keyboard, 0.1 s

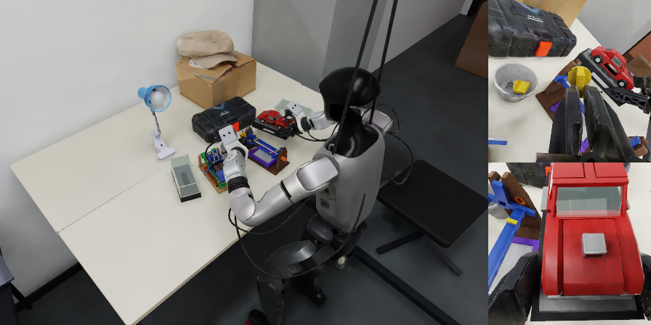R 137 884 1070, -73 55 40, 51 5 86, 70. L -5 828 946, 15 24 96, 85 -52 0, 5. Camera 961, 0 71 71, 100 0 0

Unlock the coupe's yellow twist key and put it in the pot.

R> d1 f6 w1 e1 x42 L> a1 f1 w1 k1 j1 x5
